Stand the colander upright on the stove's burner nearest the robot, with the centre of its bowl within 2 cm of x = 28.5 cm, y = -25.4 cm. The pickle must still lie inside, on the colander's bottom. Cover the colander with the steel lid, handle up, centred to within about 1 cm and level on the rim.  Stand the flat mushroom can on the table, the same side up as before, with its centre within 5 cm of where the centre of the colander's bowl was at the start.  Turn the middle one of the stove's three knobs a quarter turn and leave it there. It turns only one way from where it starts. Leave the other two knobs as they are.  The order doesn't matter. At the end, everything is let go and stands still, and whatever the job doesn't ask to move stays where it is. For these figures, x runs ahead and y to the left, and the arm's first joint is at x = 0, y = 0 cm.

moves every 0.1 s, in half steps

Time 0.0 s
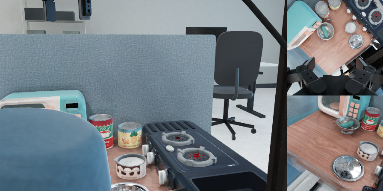C511 R464492379500600502585501447085

R503510503500500503460
R507520504503498506460
R517548511506496514460
R527576515511494521490
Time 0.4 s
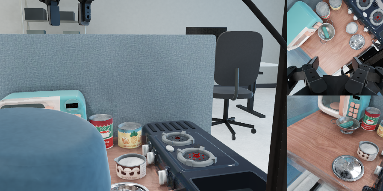C511 R465494380497600503585504447063

R540614521517490532460
R550644528520488540469
R558666532523486546479
R562680536524484550479
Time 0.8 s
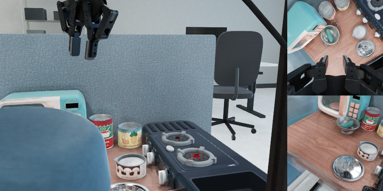C511 R471510383482598510585521452028

R558688538526484549492
R552692538526486549500
R536686534523488543500
R522678532520490538500
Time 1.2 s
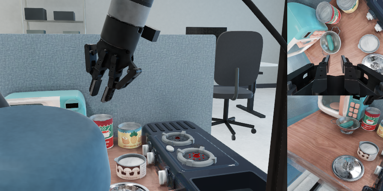C511 R478532388462591518582542461024

R502654524514494526500
R486632520508496518500
R479600513503498511500
R478576509502498507500
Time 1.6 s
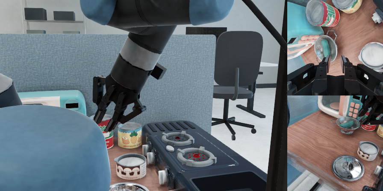C511 R478548392454586521579550465024

R482550505
R486530500
R489518498
R493512496
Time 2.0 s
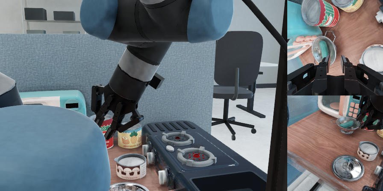C511 R477552392453586522579551465024

R493508496
R494506495
R494506495
R496504496
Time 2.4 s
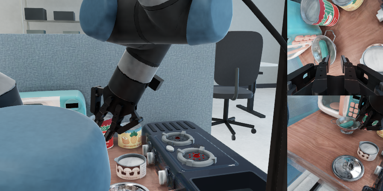C511 R476553392453586521578552465024

R497502497
hold
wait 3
R496506504
R490516507
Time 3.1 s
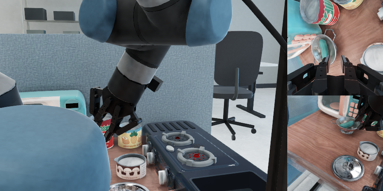C511 R475553392453586521578552465024

R479536513
R469556518
R467562518
R467562518
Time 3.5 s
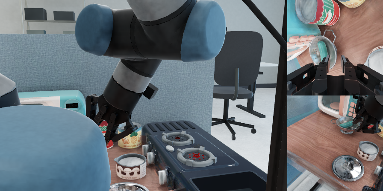C511 R472558394453586521578552465024

R471552514
R476542511
R485528508500500500476
R492516503500500500476
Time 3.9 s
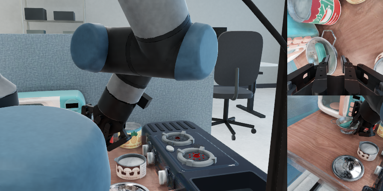C511 R469564395453586521578552465024

R496508502500500500476
R499504501
R500502500500500500490
R500502500500500500493
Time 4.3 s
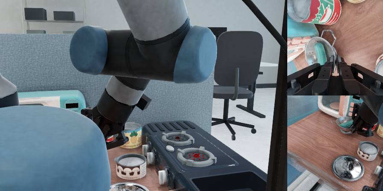C511 R469564395453586521578552465007

R500488500500500500493
R500474500500500500493
R508440494
R517410491
R535400481
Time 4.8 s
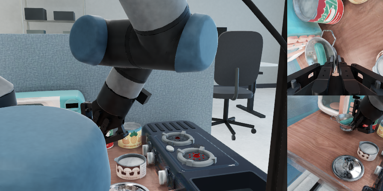C511 R469559394452585520578552465007

R550398473
R550418473
R546436474
R533458482
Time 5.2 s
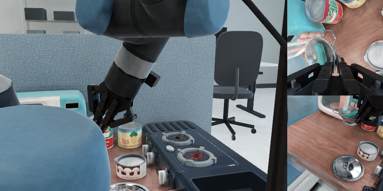C511 R474549391452585520578552465007

R524472489
R515482495
R511488500
R509492503
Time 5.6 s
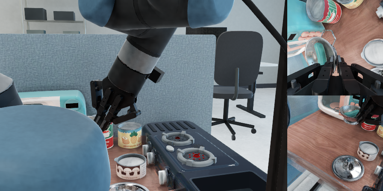C511 R476547390452585520578552465007

R506494503
R506494503
R504496501
hold
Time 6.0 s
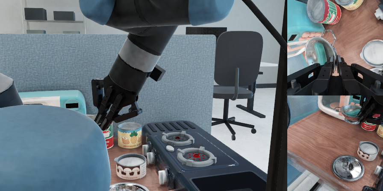C511 R477547390453586521578552465007

hold
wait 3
R513500495
R527500492
R569496482
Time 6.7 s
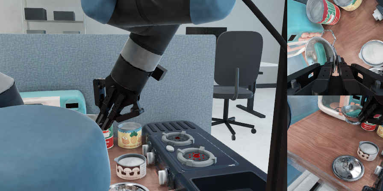C511 R478546390453586521578552465007

R604492474
R645488463
R673486456
R692484450
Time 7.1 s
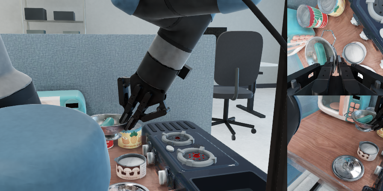C511 R494545386453586521578551465007

R701484447
R706486444
R708488442
R692504447
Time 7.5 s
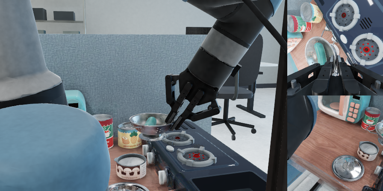C511 R518543380453586521578551465007

R674518452
R629538465
R590552475
R553552484
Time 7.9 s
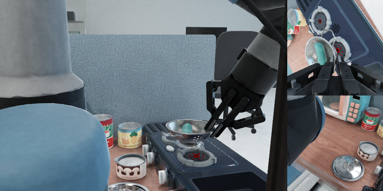C511 R536546375453586521578552465007

R529546492
R514532497500500500519
R504522498500500500519
R500514497500500500519
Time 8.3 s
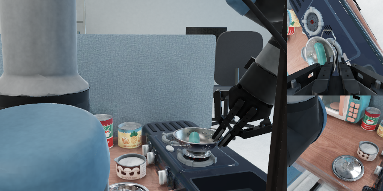C511 R539550375453586521579551465012

R499510499499500501519
R497508497499500501509
R496506499
R496506499
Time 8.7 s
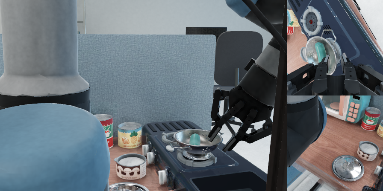C511 R539551375453586521579551465026

R497504500
hold
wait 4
R506488497
R510476495
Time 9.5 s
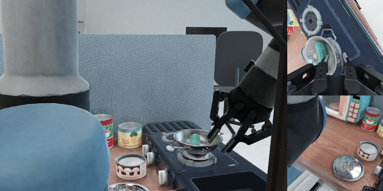C511 R538551374453586521578552465026

R520456491
R531438488
R512432493496512493524
R494430497490524488524
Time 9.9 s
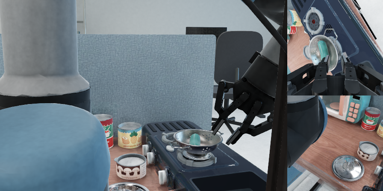C511 R540546373453586521578551464026

R455434510478546479524
R419438520469566471524
R382454529462582464510
R355470534456594459500
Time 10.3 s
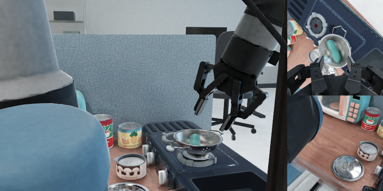C511 R532539375467593519571537440050

R337506539456594459535
R327538541458592460535
R334566539465580464535
R343588536469570468535
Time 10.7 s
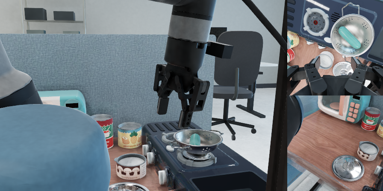C511 R512542380487599509548514413072

R364588531477556475521
R386584525481544479506
R414566518487532485500
R438550513491522489500
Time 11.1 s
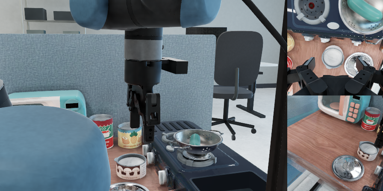C511 R498552384498600502530502405085

R461532507496514493500
R477518504497508497500
R489510500
R494504500
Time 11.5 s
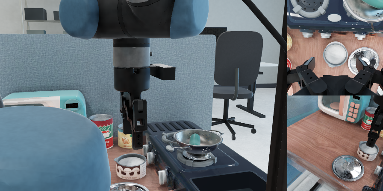C511 R494555384500600500526500403085

hold
hold
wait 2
R500510500
R500520500
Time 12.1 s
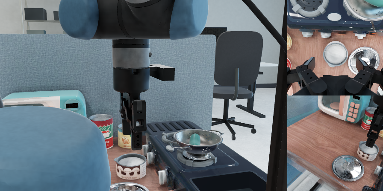C511 R494555384500600500526500403085

R500544500
R500566500
R500574500
R500578500
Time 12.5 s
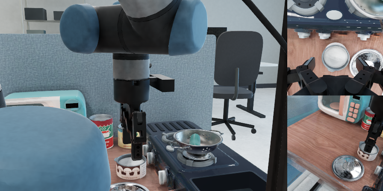C511 R494562384499600500526500403085

R500564500
R499552499
R500532500500500500460
R500518500500500500460
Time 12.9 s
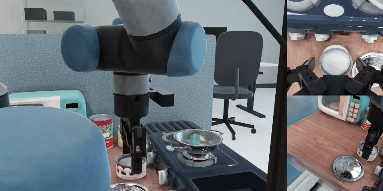C511 R494569384499600500526500403084

R500506500500500500460
hold
R500496500500500500460
R500494500500500500460
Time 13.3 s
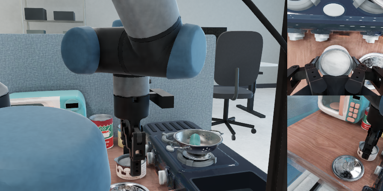C511 R494569384499600500526500403063

R500480500500500500460
R500466500500500500460
R486444506
R471426514
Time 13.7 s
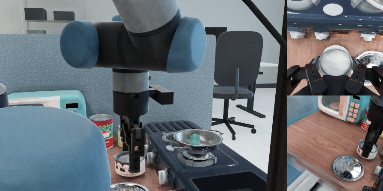C511 R493566384499600499526500403062

R464432515
R462442517
R474460514
R482474510
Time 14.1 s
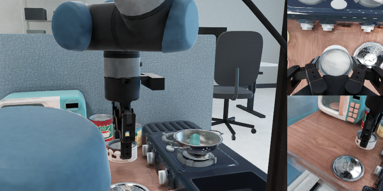C511 R489560385499600499526500403062

R492484509
R497490506
R500492506
R502494504
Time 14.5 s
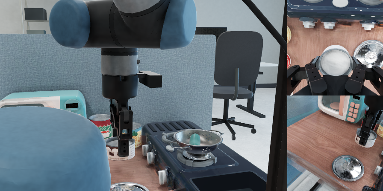C511 R488559386499600499526500403062

R502494504
R502496504
R501496501
R501498501
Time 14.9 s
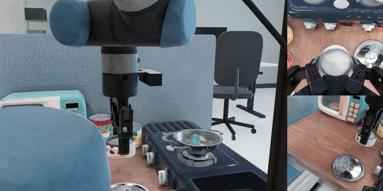C511 R488558386499600500526500403062

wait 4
R490502502500510500490
R482502505500520500490
R458504513500548500490
R437504520500572500490
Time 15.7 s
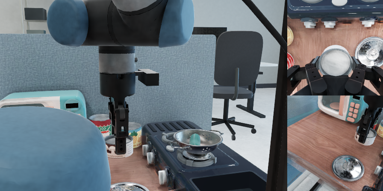C511 R486558387500600500517500401062

R417504527499596499490
R402504531499612499490
R394506534500622500490
R389506536500628500490
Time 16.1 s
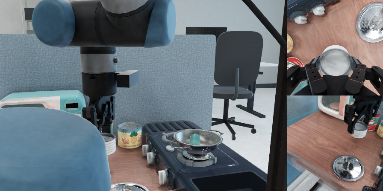C511 R475558390500600500473500404062

R394520534500622500490
R399534531500616500490
R422550525500588500490
R443562517500564500490
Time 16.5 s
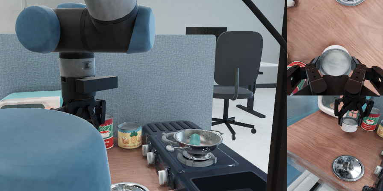C511 R463562394500600500432500426062

R465558511500538500490
R482552505500522500490
R490538499500510500521
R494526497500504500521
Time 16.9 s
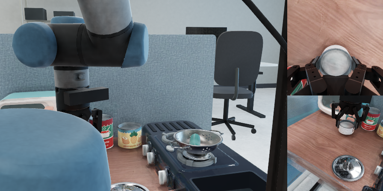C511 R461567396500600501424500435062

R496516496500502500521
R497510494497502500521
R497508494497500500516
R497506494
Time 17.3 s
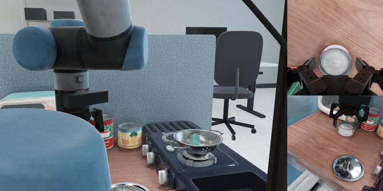C511 R460568396500600500423500436083

R498504496
R498502496
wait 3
R500486500
R500472500
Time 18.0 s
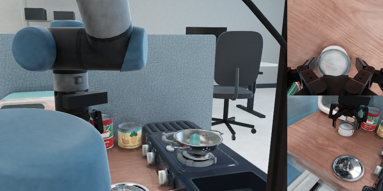C511 R460569395500600499423499436083

R506446497501502499460
R511424494503504500460
R539424465503512500460
R565432437503520500490
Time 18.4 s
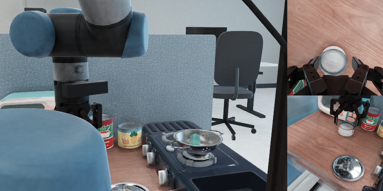C511 R462562393500600499422500437061

R597452402503532500460
R622470373501538501471
R631484360500542500481
R634492354500542500481
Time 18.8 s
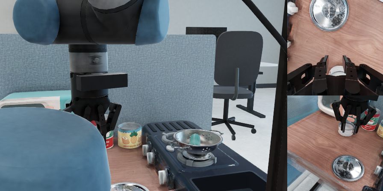C511 R475557379500600499414500449027

R618496369500538500494
R604498384501534499500
R578500411501526499500
R557500436501520499500
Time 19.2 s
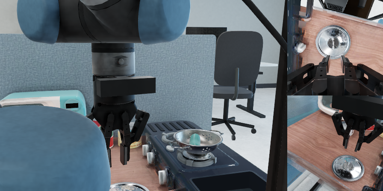C511 R488557365500600500408500462024

R535500459500512500500
R522500477500508500500
R512500487
R505500494
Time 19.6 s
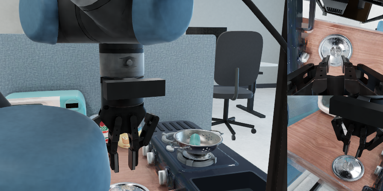C511 R491557361500600499406500466024

R504500498
hold
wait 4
R500514497
R498530496
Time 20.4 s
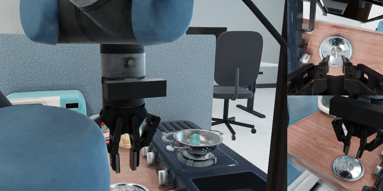C511 R492557361500600500406500466024

R498548493
R498564493
R498562496
R498554496
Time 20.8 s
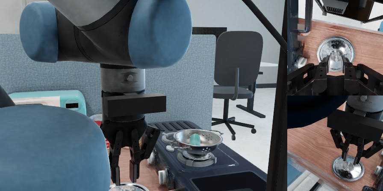C511 R492564360500600500406500466024

R499538499500500500476
R499524499500500500476
R499514499500500500476
R499506499
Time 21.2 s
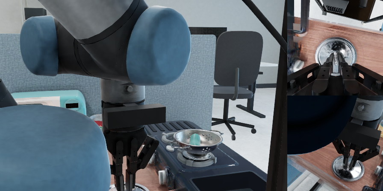C511 R492567360501600500406501466007

R499504499500500500490
hold
R499490499
R499480499
